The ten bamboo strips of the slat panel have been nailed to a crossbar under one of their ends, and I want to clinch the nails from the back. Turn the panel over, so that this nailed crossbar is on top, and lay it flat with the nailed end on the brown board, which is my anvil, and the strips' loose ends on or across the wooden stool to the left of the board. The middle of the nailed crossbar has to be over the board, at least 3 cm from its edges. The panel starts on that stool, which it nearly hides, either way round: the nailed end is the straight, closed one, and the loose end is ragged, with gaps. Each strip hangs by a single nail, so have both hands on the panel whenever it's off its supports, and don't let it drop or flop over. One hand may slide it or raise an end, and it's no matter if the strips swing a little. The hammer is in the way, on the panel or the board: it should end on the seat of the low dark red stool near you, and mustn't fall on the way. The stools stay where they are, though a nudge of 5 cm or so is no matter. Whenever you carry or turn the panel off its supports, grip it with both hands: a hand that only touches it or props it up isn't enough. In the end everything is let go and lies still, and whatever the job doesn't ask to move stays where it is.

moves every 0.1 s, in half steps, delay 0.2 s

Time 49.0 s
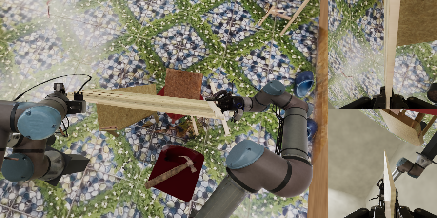C574 R548692313402479499490552415016 L398658308464578552491552415007

R513526505524502497490 L505546491526502497493
R513526505526502497490 L507546491526502497493
R510522503520502498490 L505538493522502498493
R510522503520502498490 L503538494520502500493
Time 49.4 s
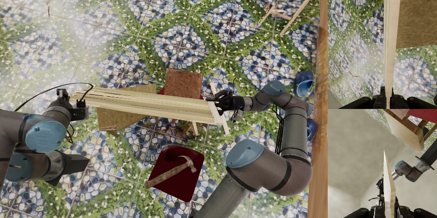C574 R549694314402481498490560421016 L398663306466573559490560421007

R508524503518502498490 L503538494520502500493
R508526503520502498490 L503542494520502500493
R510528503520502498490 L503546492522502498493
R510528503522502498490 L505548491522502498493
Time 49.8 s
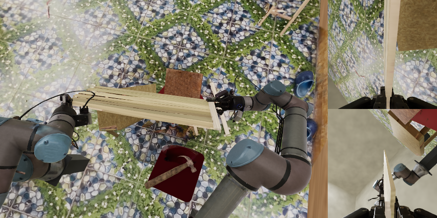C574 R550697314402482497490567426016 L399667305467568566491567426007

R510528503522502498490 L505548491524502497493
R510528503522502498490 L505548493522502498493
R508528503522502498490 L503548494522502500493
R508528503520500498490 L503548494522502500493
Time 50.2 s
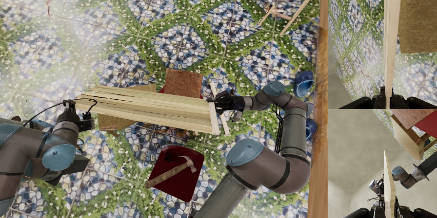C574 R551699314401483496490573433016 L399673304468562571491573432007

R506530503520500498490 L503548494522502500493
R506530503520500498490 L503550494522502498493
R506530501520500498490 L502550496522502498493
R506528501518500498490 L502546496520502498493
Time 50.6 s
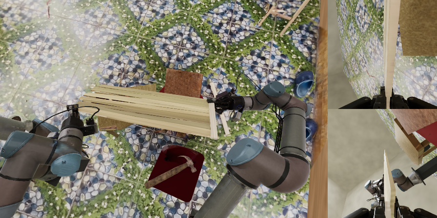C574 R552702315401485495491579439016 L400678303469556577492579439007

R504528502518502498490 L502546496518502498493
R504528502518502498490 L502546496518502498493
R504528502518502498490 L500546496518502498493
R502528502518502498490 L500548496520502500493
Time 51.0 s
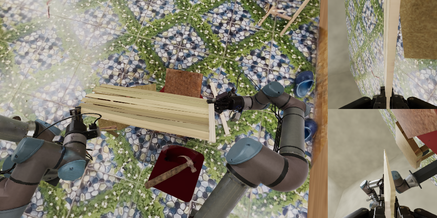C574 R552705315401486494492584446016 L400684302470550581493584446007

R502530502518500498490 L498548496520502500493
R502530502518500498490 L498548496520502500493
R502530500518500498490 L498550496520502498493
R502524500514500496490 L498540498516502498493
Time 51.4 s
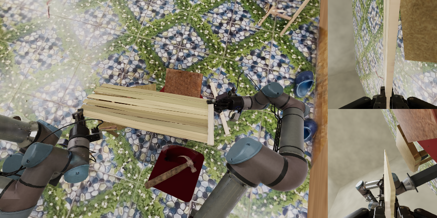C574 R553708315401488494492588452016 L400690302471544585493587452007

R500524500514500496490 L496540498516502498493
R498524500514500496490 L496540498516500498493
R496526498516502498490 L494542499516500498493
R494526499518502498490 L492544499518500498493
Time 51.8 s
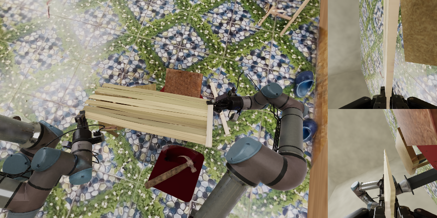C574 R553710316401490493494591458016 L400695301472539588494591458007

R492528499518502498490 L492546499518502498493
R492528499518500498490 L490548499520502500493
R492526499518500498490 L490548499520502500493
R492522499516500498490 L492542499516502500493
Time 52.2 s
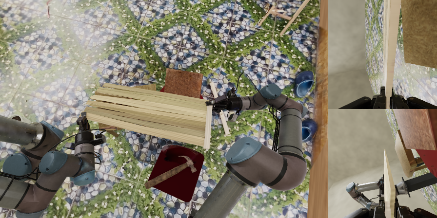C574 R553713315401491493494593465016 L399700301473533590495593464007

R490524499514500498490 L488540501516502498493
R488524497514500498490 L486540502516502498493
R486526498514502498490 L484542502516502498493
R484526498516502498490 L482544502518502498493
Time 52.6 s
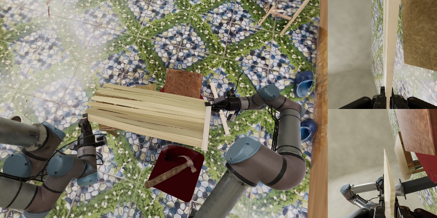C574 R552715316401493493495596472016 L399705300473527593496596471007

R482526498516502496490 L480544502518502498493
R482522498518502496490 L480544502518500498493
R482522498518502496490 L480544502518500498493
R484522498516500496490 L482542502516500498493
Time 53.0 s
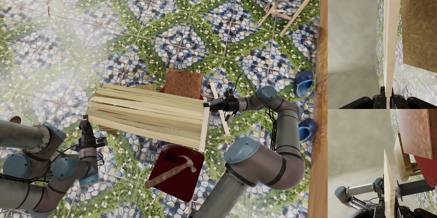C574 R550718315400494493496597478016 L397710300474521594497597478007

R484522498514500498490 L480542502516502500493
R481524496514500498490 L480542504514502500493
R481526496514500498490 L478542504514502500493
R479526496514502498490 L478542504514502498493
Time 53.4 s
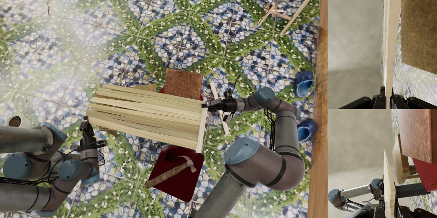C574 R548721315400496493497599484016 L395716300475515596498599484007

R479526496514502498490 L478542504514502498493
R479526496514502496490 L476542505514502498493
R479526496512502497490 L478542504514502498493
R479526496512500497490 L478540504512500499493
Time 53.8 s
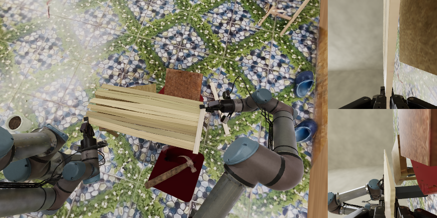C574 R546724315400497493498599490016 L393721300475510596499599489007

R483528496510500499490 L480538504510500501493
R486528498508500499490 L484536504508500501493
R488528497506500499490 L487532506508500501493
R490530497 L487530506506500501493
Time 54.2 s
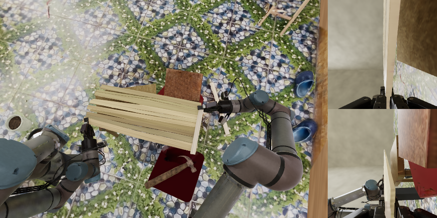C574 R544726314400499494499600494016 L391725300476506597500600494007

R490530497 L489528505
R492528497502500500490 L488524503504500500493
R492526497 L490522503
R494524497502500500490 L490520503504500500493
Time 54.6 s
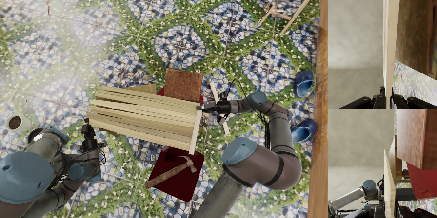C574 R543729314400499494500600497016 L390730301476504597500600496007

R494522497 L492518503
R494520497502500500490 L493516505
R494518499 L493514505504500502493
R494518499 L494512503
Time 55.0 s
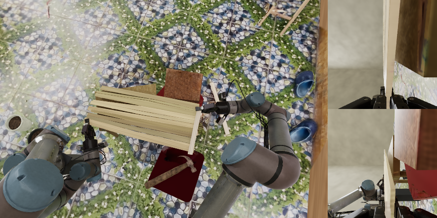C574 R542731314400500494500600498016 L389733301476503597501600497007

R496516498502500500490 L494510503
R496516498 L494510503
R496514496 L494508503
R496514496 L496508502
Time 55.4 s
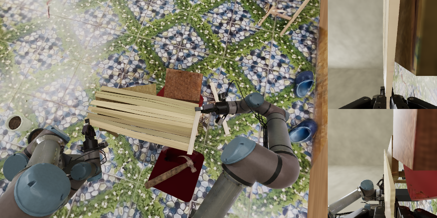C574 R542733314400500494500600499016 L388734301476502597500600498007

R496514496 L496506502502502502493
R496514498 L496506502
R496514498 L496506502
R496512498502500502490 L496506502
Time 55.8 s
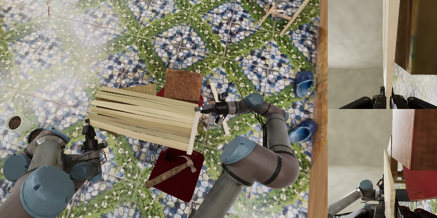C574 R541734314400500494500600499016 L388736301476501597500600499007

R496512498 L496504502
R498512498 L496504502
R498512498 L496506502
R498512500 L496506502
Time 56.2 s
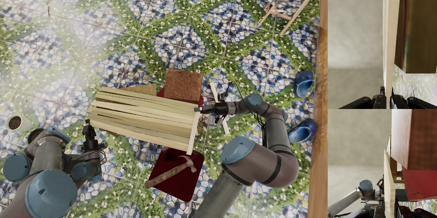C574 R541735314400500494500600500016 L388737301477501597500600499007

R498512500 L496506502
R500510500 L496504502
R500510500 L498502502
R500508500
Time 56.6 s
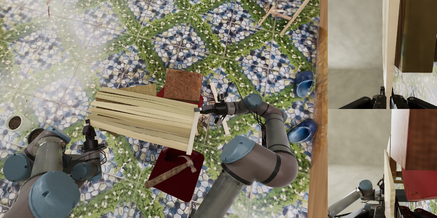C574 R541735314400500494500600500016 L388737301477501597500600499007

R500506500
R500504498
hold
hold
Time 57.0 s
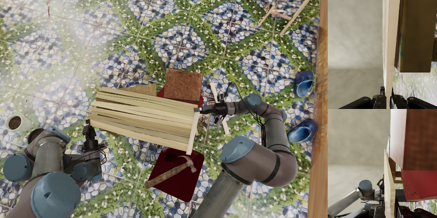C574 R541736314400500494500600500016 L387738301477501597500600499007

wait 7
R500504502 L500506500
R500508502 L500510500
R500508502498500500528 L500510500
R500506502500500498528 L500508500
R500504502500500498528 L500506500
R500502502500500498528
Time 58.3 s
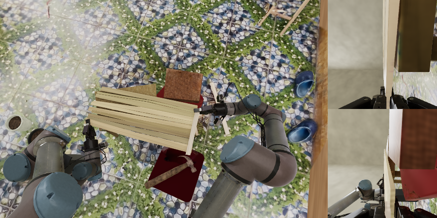C574 R541737314400499494499600500016 L387738301477500597500600500007

R500500502500500500525
R500498502500500500509
hold
hold
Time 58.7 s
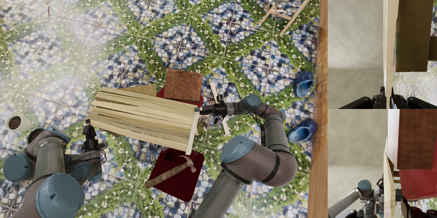C574 R541738314400500494500600500044 L387739301477500597499600500007

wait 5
R512502499
R522502500
R534502500
R544502501
R548502501
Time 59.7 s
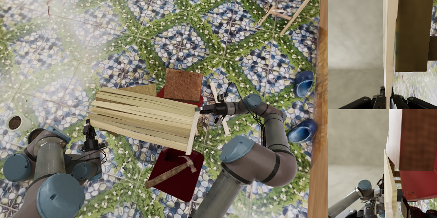C574 R542737314400500494500600500044 L387739301477500597499600500007

R551502502
R553502502
R553502502
R542502501
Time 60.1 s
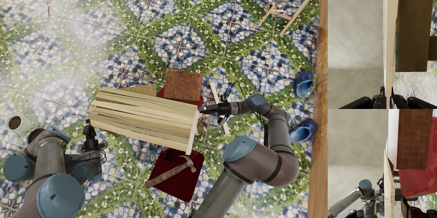C574 R547737314400500494500600500044 L387739301477500597499600500007

R530494499498504484500
R518486498496506468500
R510478497495508452500
R506470497493510442500
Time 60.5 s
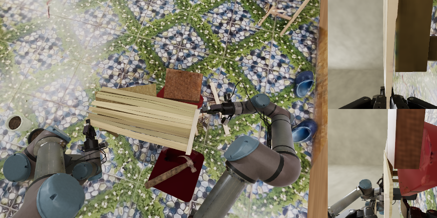C574 R552737315400501494501600500044 L387739301477500597499600500007

R504468496493512436500
R502468496494512432500
R499466494494512432500
R497466494494512432500
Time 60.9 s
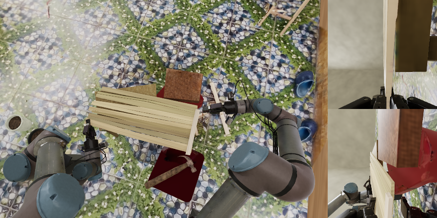C574 R553734314403523497523597497044 L387739301477500597499600500007

R497468492494512432500
R495470491492514432500
R490472487492514432500
R488474485492514430500
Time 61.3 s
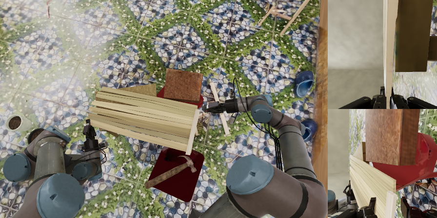C574 R553731314413549500549587493044 L387739301477500597499600500007

R484478482494512430500
R482482480494512432500
R486488483496510448500
R486490483497510452500
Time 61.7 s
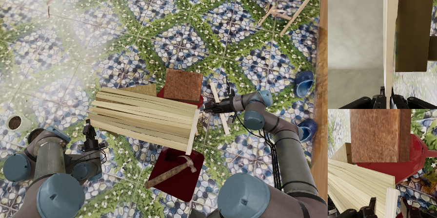C574 R551728312431572502571569488044 L387739301477500597499600500007

R486494485497508454500
R486496485495508458500
R486496485495508458500
R486498485495508460500
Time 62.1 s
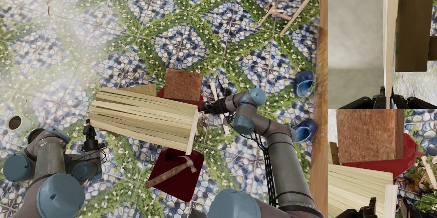C574 R550726310448585503584552484044 L387739301477500597499600500007

R486498485496506462500
R488498487498506464500
R488498487498506468500
R491498489499506470500
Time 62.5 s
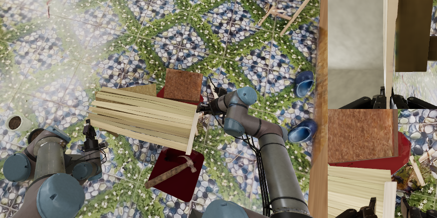C574 R548726309461592502590539481044 L387739301477500597499600500007

R491500489497504474500
R493500489497504476500
R493500491498504478500
R493500491498504480500
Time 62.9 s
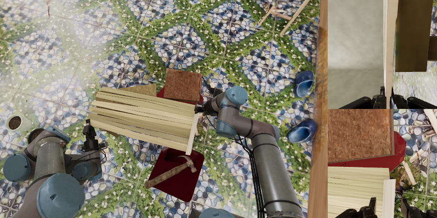C574 R547726307475597502594525478044 L387739301477500597499600500007

R493500493498504482500
R495500493498502484500
R495498493498502486500
R495498493498502486500
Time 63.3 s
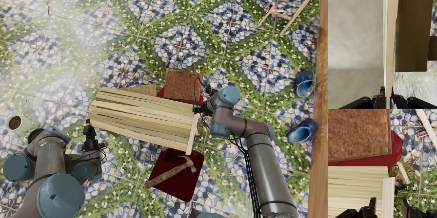C574 R546726306483599501596517477044 L387739301477500597499600500007

R495498493498502486500
R495500493498504484500
R495500493498504484500
R495500493498504484500
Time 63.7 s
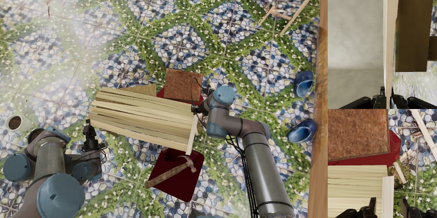C574 R545726306489599501596511476044 L387739301477500597499600500007

R495500493498502484500
R495500494498502484500
R495500494501502488500
R498500496501502492500
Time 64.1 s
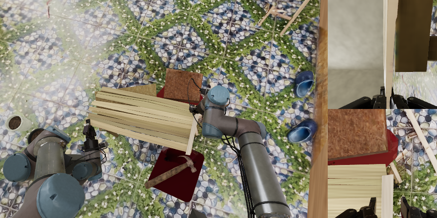C574 R545726305495600500597504475044 L387739301477500597499600500007

hold
hold
hold
hold
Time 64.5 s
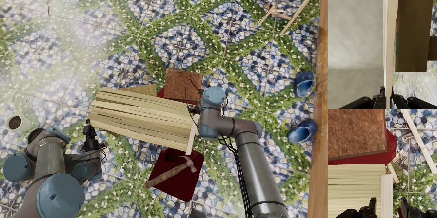C574 R544726305499600500597501474044 L387739301477500597499600500007

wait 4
R500512500
R500524500
R500534500
R500542500
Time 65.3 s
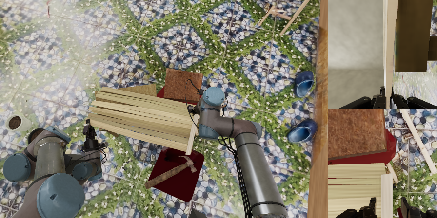C574 R544726305500600500596500474044 L387739301477500597499600500007

R500542500 L500498498
R500540500 L500498498
R500538500 L500498498
R500536500
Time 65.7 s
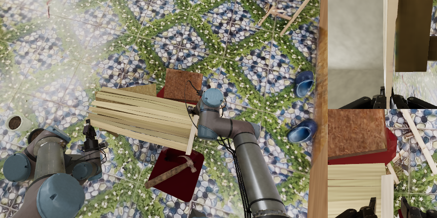C574 R544730305500600501596500474044 L387739301477500597499600500007

R500532500
R500528500
R500526500
R500524498
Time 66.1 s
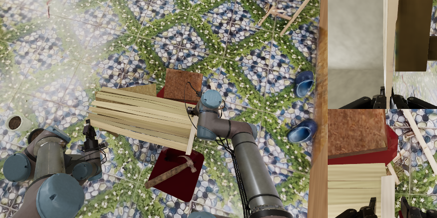C574 R544733305500600501596500474044 L387739301477500597499600500007

R500520498
R500516498498500500460
R500512500498500500460
R500508500498500500460
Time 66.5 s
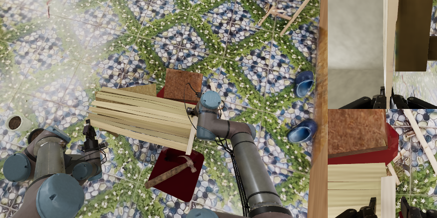C574 R544736305500600501596500474044 L387739301477500597499600500007

R500506500
R500504500500500500466
R500502502500500500475
R500502500500500500475
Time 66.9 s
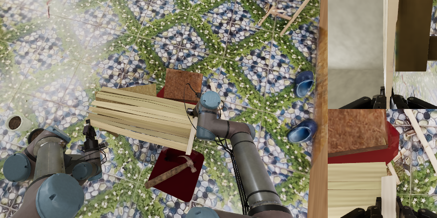C574 R544737304500600500596500474025 L387739301477500597500600500007

R500502500500500500475
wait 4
R500482500 L500484502
R500464500 L500466502
R500464500 L500466502
R500466502 L500472502
R500476502 L500484500
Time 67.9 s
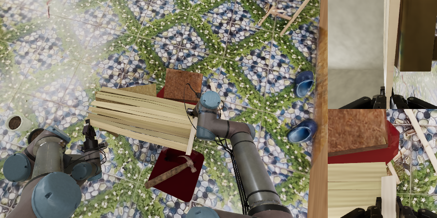C574 R544737304500600499596500474025 L387737301477500597500600499007

R500484502 L500492500
R500488502
R500492504
R500492504
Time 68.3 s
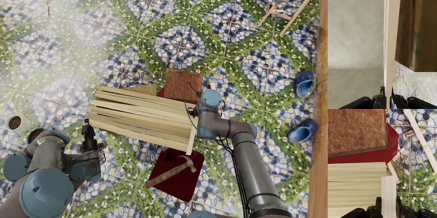C574 R544734304500600499596500474025 L387734301477500597500600499007

R500494502
hold
hold
hold
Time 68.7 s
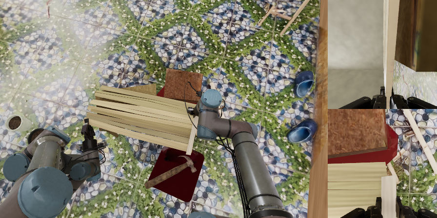C574 R544733304500600500596500474025 L387734301477500597500600500007

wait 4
R499504512500496500490 L503500492502496500493
R501504524500492500490 L504500483502492500493
R500504536500488500490 L505500477502488500493
R501502544500486500490 L507498471500486500493
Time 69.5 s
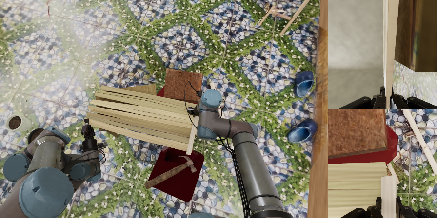C574 R544733305500600500597500474025 L387734301476500597500600500007

R499502546498486500490 L507498469500484498493
R499502548498484500490 L508498467500484498493
R499502548498484500490 L508500467500484498493
R501502542500486500490 L507500471500488500493
